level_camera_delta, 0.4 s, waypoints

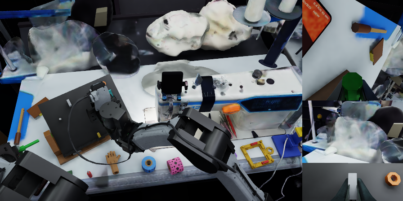R -200 673 508, -55 7 83, 83 0 55, 8. L -427 735 323, -17 69 71, -39 -70 59, 17. Camera 820, 0 81 58, 100 0 0

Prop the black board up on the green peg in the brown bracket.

R515453478512501513496 L500500500500500500483
